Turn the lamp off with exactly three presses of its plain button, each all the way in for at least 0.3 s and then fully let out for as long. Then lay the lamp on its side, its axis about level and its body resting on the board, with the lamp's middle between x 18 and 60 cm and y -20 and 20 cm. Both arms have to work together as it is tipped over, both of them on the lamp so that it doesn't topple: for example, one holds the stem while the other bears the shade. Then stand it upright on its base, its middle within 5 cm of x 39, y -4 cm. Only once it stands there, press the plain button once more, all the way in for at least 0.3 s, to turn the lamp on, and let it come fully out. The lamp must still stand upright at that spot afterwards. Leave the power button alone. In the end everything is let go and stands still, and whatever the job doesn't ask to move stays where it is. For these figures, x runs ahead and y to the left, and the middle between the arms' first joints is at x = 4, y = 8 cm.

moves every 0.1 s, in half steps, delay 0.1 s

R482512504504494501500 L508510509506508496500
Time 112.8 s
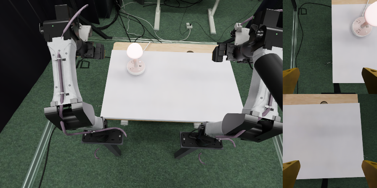C561 R594630363503586550600500493094 L448633372504589546600499494094

R465522511508488503500 L513518517509514492500
R442532514511480504500 L523528525513524486500
R430534514515478507500 L526526528519530481500
R435526510512482508500 L525516521518528483500
R434528509513480511500 L529516520519530481500
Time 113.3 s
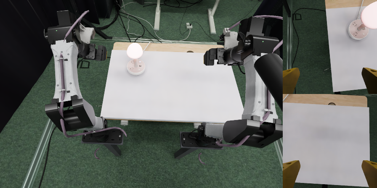C561 R585638366497584554600501505094 L450641377514585550598494483094

R430530514515480511500 L531514527523532480500
R435526510511482510500 L526512522521530482500
R434528509511480510500 L528514522520532479500
R430530514513478511500 L526514530522534478500
R438528509511480510500 L525514527519530481500
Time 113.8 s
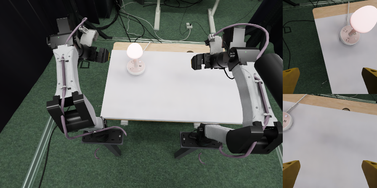C561 R574645370487579559598503518094 L453645383529577556594488468094

R434530509511480510500 L526522528518532479500
R428530512513478511500 L525524532520534477500
R436526508511480510500 L521520526517530480500
R435530505509480510500 L525522527516532478500
R429532510511478510500 L525520532520534477500
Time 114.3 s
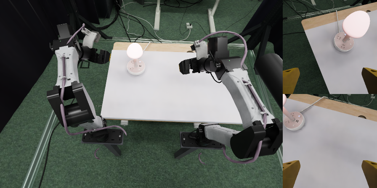C561 R561653373475574563594505533094 L456651390548567557585483450094

R437528506509480510500 L523516527520530479500
R437532506509478510500 L524520523518532479500
R431536510511476510500 L525518527522534478500
R437536506506478508500 L521516524520530479500
R433544505504476508500 L524520523520530477500
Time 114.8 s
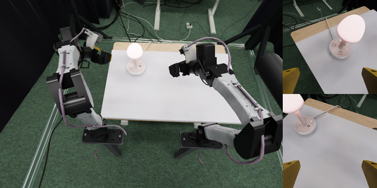C561 R548660376462566565589505546094 L459658397564556553572481434094

R427544511508476507500 L525518525523532476500
R437540506506478506500 L523514520520530477500
R435546504504476506500 L527518520520530477500
R430544508508474507500 L530510525527532477500
R435540504507474504500 L528504522524530479500
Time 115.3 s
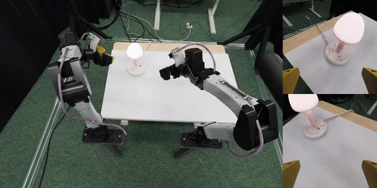C561 R535667381451558565582505558094 L462665402577543547559480421094

R436548502505474504500 L534506524527532477500
R430544506509472505500 L540498532533534477500
R436540502507474504500 L537492529532530479500
R436546497506474502500 L540498526532530479500
R429544504511472506500 L544500525533532477500
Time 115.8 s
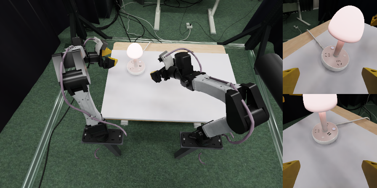C561 R524675383441553561573503569094 L467673405588531536543481412094

R436540502509474505500 L542496525530530479500
R442546495504476501500 L544500521530528479500
R446538497506476502500 L540496520532524479500
R448530499508478503500 L537496517530522481500
R453522501507480504500 L533494513525520481500
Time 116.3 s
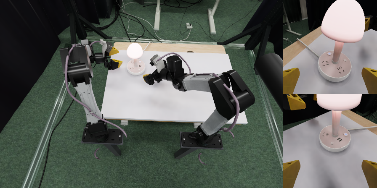C561 R514683385433549556564501577094 L475679408595520524527487405094

R461508502507484504500 L522490516527514484500
R465500503507486504500 L520486517530510487500
R465494505509486505500 L518484515523508487500
R464492507509486505500 L519486513517510487500
R465490509509488505500 L517490512515510486500
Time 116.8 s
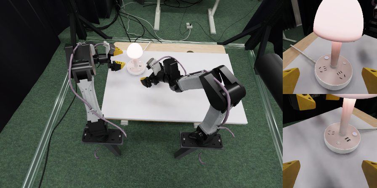C561 R509689385429548552559500581094 L480681408598514517518491402094

R465488509509488505500 L516494514521508488500
R465488509509488505500 L515494518527506490500
R468488508508488507500 L514490515523506489500
R474484508508490507500 L510486514516504489500
R477482505507492504500 L506486515516502491500
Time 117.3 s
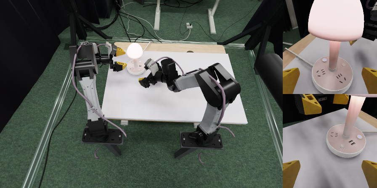C561 R507690386427547550556499583094 L482683408599511512513493401094

R479480506507494504500 L501486515516500491500
R481480506507494504500 L501484515515500492500
R483480507507494504500 L501486515513500492500
R485484506505494504500 L501486515511498493500
R489492501 L503490509506498494500
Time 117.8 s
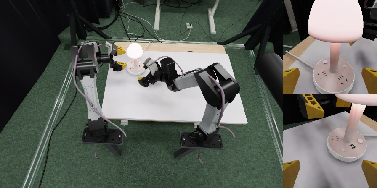C561 R505688387425544549554498584094 L482682409599508512512498401094

R494498500 L503492505
L502494501
L501496498
hold
hold
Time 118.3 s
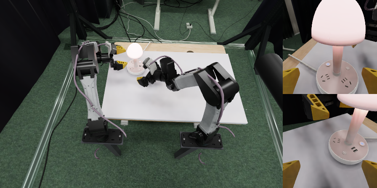C561 R504688386424544548553498585094 L482681410599506513513499401094

hold
hold
hold
R478510508 L526502492502508501460
R460518512500496500500 L546502490502514501460
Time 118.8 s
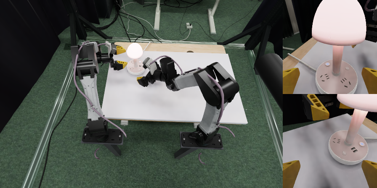C561 R503688387424543548553498585094 L483681410599506513513498401084

R463520509 L545502492504514501472
R471520511 L542506501508514501490
R473514516 L533512507510510501495
R475514519500502500500 L529516508510510501500
R480516516 L525512506508508501500
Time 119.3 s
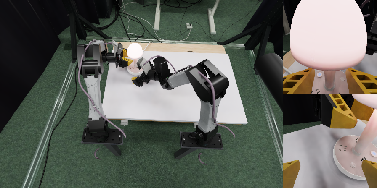C561 R494691389422543545549497587094 L492681408600506503504496400046

R489514513 L519510506508506501500
R490510509 L515510507506504500500
R492508510 L514510509504504501500
R492508512498504499500 L516510508
R491510514 L518512508502504501500
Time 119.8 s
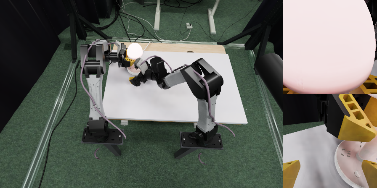C561 R491693391421543544548497588094 L496681408600506500500500400046

R489512513 L518510504497504501500
R493512508 L512508502
R501510504 L506508502
R505508504496506499500 L500506500
R504506506496506499500 L498506499
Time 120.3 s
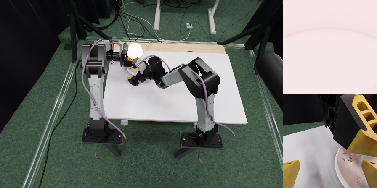C561 R489694392421543544547497588094 L499682409600506498498500400046

R505506504496506499500 L499506497
R505506504496506499500 L498504499
R505506504 L498504499
R504506501
R502506501
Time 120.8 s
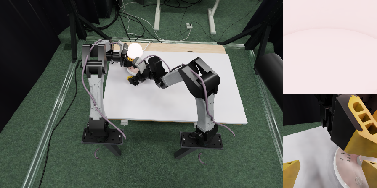C561 R490694392422543545549497587094 L499682408600506498498499400046

hold
hold
hold
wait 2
R510526489490500492500
R518552477478500484500
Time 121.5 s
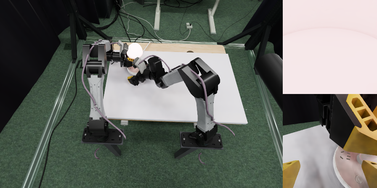C561 R490695392423545545550498587094 L499682408600506498498499400046

R515542480482500485500
R507516492494500494500
R509514492
R509514492
R509516492
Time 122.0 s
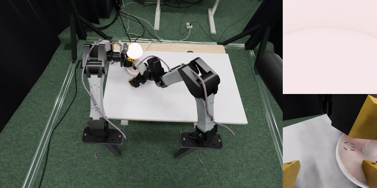C561 R491699390425552542549502587094 L499682408600506498498499400046

R509514492
R500492500505500504500
R492470510515500511500
R492472510513500511500
R497486503508498507500
R501496498
R501496498
R508520488493500496500
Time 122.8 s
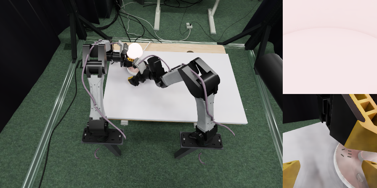C561 R490696392423547544549499587094 L499682408600506498498499400046

R516542478483500488500
R515538480485500489500
R510518491493500496500
R507514492
R507514492
R507514492
R507514492
R499492502505500504500
R490468511515500511500
R492472510513500511500
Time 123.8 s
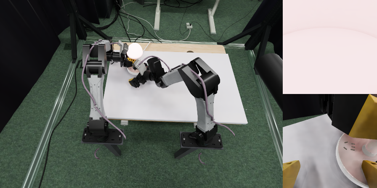C561 R491699390425551542549501587094 L499682408600506498498499400046

R492476510509500510500
R494484506506500506500
R494484506505500504500
R503508497495500496500
R511528487487500489500
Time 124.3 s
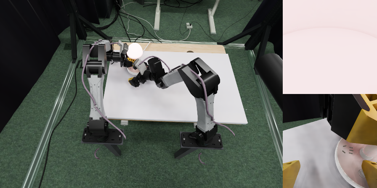C561 R491698391424549543550500587094 L499682408600506498498499400046

R508522490490500492500
R504510495495500496500
R503510497494500498500
R503510497495500496500
R503510497495500496500
R503510497494502498500
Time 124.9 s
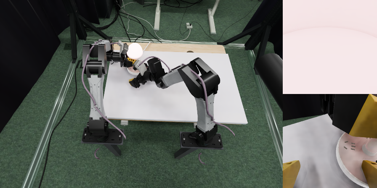C561 R492699390425551542549501587094 L499682408600506498498499400046

R496486507504500506500
R489466515514500513500
R509456503512498515500 L500500500500500500460
R530448491512496515500 L500500500500500500460
R545428486510492514500 L500500500500500500477
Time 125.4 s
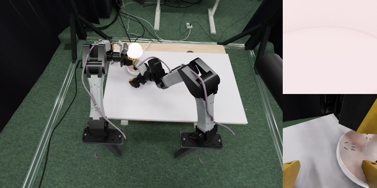C561 R493699389424549542549501587094 L499682408600506498498500400022

R555404493513490517500 L500500500500500500479
R552384503517490518500 L500500500498500499479
R541372510521486520500 L500500500498500499479
R535370516521484520500
R530374518523484518500
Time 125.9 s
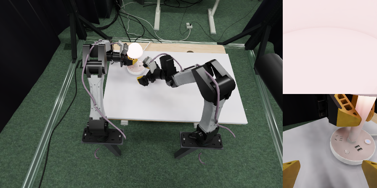C561 R505689388421546540548507588094 L499682408600506498498500400022

R520366534525482519500
R509352547529482520500
R505344554533482522500
R491348558532482524500
R478356560530482523500
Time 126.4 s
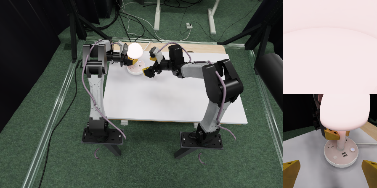C561 R510677395416540536543510590094 L499682408600506498498500400022

R469372559528482522500
R457416553521484520500
R449448546515486518500
R460460531513488513500
R457464521513488511500
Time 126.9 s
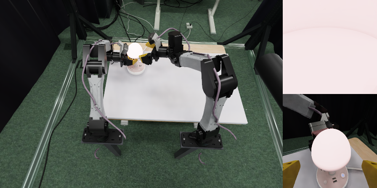C561 R504665406410529533537507593094 L499682408600506498498500400022

R451462515516488510500
R447466514516488508500
R454470512515488507500
R466464512516490508500
R473462512516492508500
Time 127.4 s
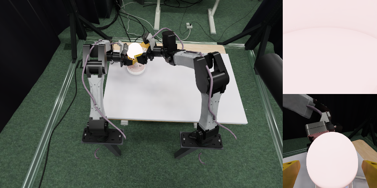C561 R497667408408528529532508594094 L499682408600506498498500400022

R475464511516492508500
R474466508516492508500
R474466508516492508500
R474466508518492508500
R473464510518492508500
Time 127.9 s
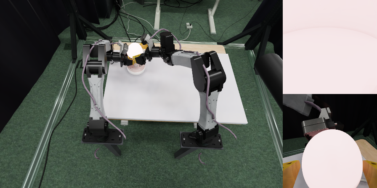C561 R495670409408528527531509595094 L499682408600506498498500400022

R478460509516494508500
R483456507516494508500
R485452508518494508500
R485452508518494508500
R485454508518494508500
R485454508516494508500
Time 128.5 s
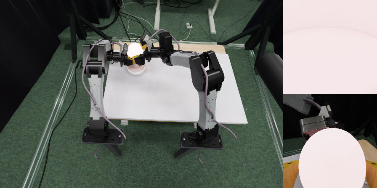C561 R494670410407527527530507595094 L499682408600506498498500400022

R489464502513496506500
R492478499509496503500
R496490499
R500492500
R500494500
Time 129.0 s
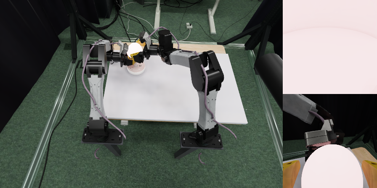C561 R492666410406523526527504596094 L499682408600506498498500400022

hold
hold
hold
hold
hold
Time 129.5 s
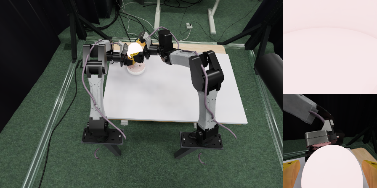C561 R492666410406523526527503596094 L499682408600506498498500400022

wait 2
R504500501500502500478
R506504500500502500478
R505504497498500499489
R505504497498500499489
R513492494499500502489 L504490499503500509490
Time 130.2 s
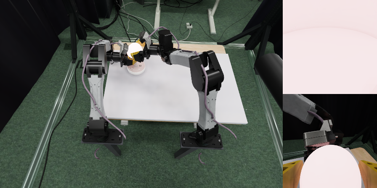C561 R492666411406523527528502596084 L499682408600506498498500400022

R523482493 L507480498506502519490
R535472484499500504490 L511470491503502535490
R546460477500500506490 L515460488509502547490
R556458472500500506490 L516454489514502558490
R557458469501500509490 L518454489516502560490
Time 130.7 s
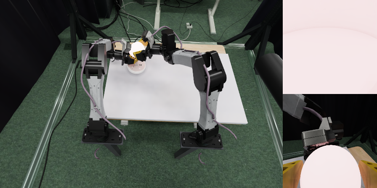C561 R498664410407522529530504595084 L502681409598522496495504400022

R550464470504498508490 L514452496519500551490
R542470474506498506490 L513446506522500541490
R536470476509498505490 L509440511524498536490
R534470475509498505490 L508434513527498532490
R543474472509498505490 L513434511529498539490
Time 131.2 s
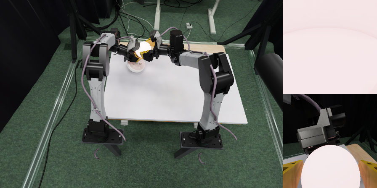C561 R505662409407520531532506594084 L506679408590543495491508401022

R555478470509498505490 L518436508531498544490
R560486465508498507490 L521440507532496549490
R559494463508496507490 L521444505531496551490
R559502463506496506490 L519450506533496553490
R557508462506496506490 L519452506533496551490
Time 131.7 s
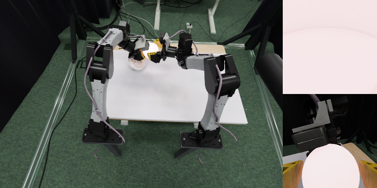C561 R516663407407515534535505594083 L512679408575566498484515402022

R555514462507496504490 L516456508535496552490
R553520463507496504490 L514456509535498552490
R550526464509496505490 L513460511538498551490
R548534465509496505490 L513464513538498549490
R541554465505496504490 L509480510535498552490
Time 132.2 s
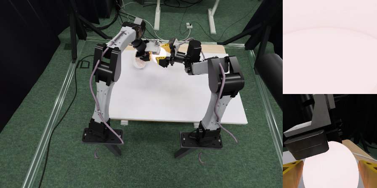C561 R529668404408509537538504593082 L520681407549587506475521406022

R538568469503496503490 L502490511535496554490
R533582471 L502500513535498554490
R530594472496498499490 L502510513533500553490
R524594474 L497520508526500549490
R518586477 L492522504523502544490
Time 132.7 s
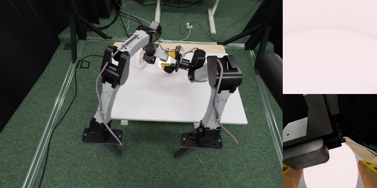C561 R536679401408506538538503593082 L523689406519597518467524409022

R510570482 L486516504518502534490
R508558484 L483514501514504526490
R505550485 L484512499511504518490
R505546485 L485508499509504516490
R504536487501500498514 L487500500508506513490
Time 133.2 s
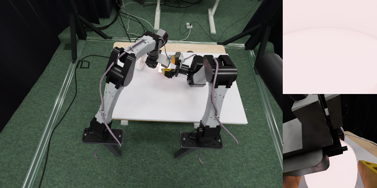C561 R536687401407506537537503593082 L523694406506597523464524410022

R504532487501500498513 L487498500507506511490
R520522479497500497509 L487502500508506513490
R536512474494502500500 L487506502511506518490
R549502466492502499500 L487504502509504522490
R556488466 L485502501509504522490
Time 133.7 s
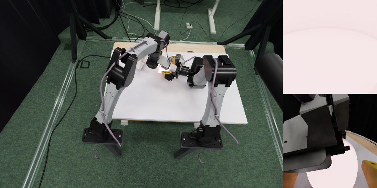C561 R538689399407506536537501593093 L523696406502597526462524411022

R551476469 L486498504510504520490
R534476474 L485494506508504515490
R528484474 L485490506507504511490
R527488475 L488490504506504508490
R527488475 L489490502504504508490
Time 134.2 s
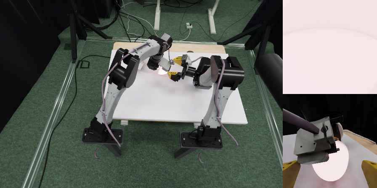C561 R546686396407507537537502593093 L523697405496596528460524412022

R525490477 L489490502504504508490
R523492476 L491488503504504508490
R522492478 L494488504504504506490
R520492477 L496488505505502504490
R516494478 L498488506
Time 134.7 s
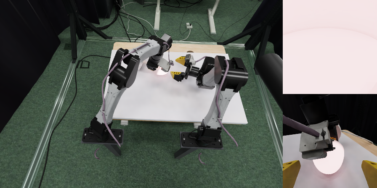C561 R550684395407507537537501593093 L521697405492596528458523412022

R511496479 L500488506
R508498482 L501488504
R508500484 L503490503
R508500484 L503490503
R508500484 L503490503
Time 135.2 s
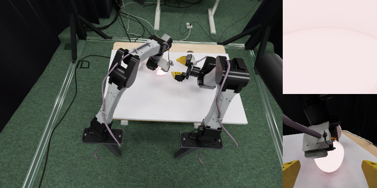C561 R550684394407506537537501593093 L521697405491595529458523412022

R506500487 L503490503
R504500493 L503490503
L503490503
L503492503
L503492503
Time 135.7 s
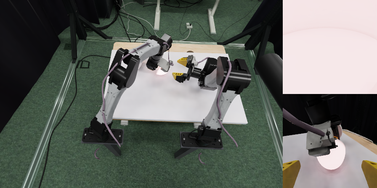C561 R551684392407507537537503593093 L521697405492595529458523412022

L503492503
L503492503
L501492503
L501492503
L502494501
L502494501
L502494501
L501494503
L501494503
L502494501
L500496500
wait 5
L500498500501500498540
L500496500501500498540
